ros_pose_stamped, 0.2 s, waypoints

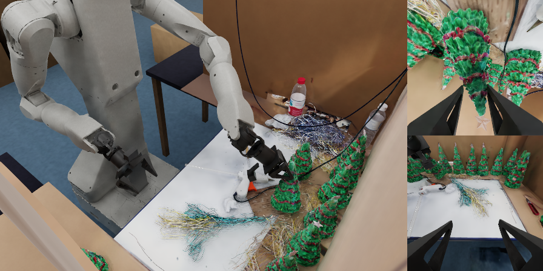R 443 -244 112, 92 1 -39, 1 -100 1, 90. L 836 52 146, 75 28 -59, -51 82 -25, 45. Base. Camera 960 -624 930, -42 59 -70, 82 58 0
right_pose: {position: {x: 0.4426, y: -0.2439, z: 0.1123}, orientation: {x: 0.834, y: 0.006, z: 0.552, w: 0.000}}
right_gripper: {position: 0.0896}
left_pose: {position: {x: 0.8358, y: 0.0516, z: 0.1465}, orientation: {x: -0.296, y: 0.843, z: 0.009, w: 0.450}}
left_gripper: {position: 0.0455}
base: {forward: 0.0000, left: 0.0000, turn_left: 0.000}

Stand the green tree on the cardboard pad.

right_gripper: {position: 0.0894}
left_pose: {position: {x: 0.8359, y: 0.0482, z: 0.1471}, orientation: {x: -0.295, y: 0.843, z: 0.007, w: 0.450}}
left_gripper: {position: 0.0596}
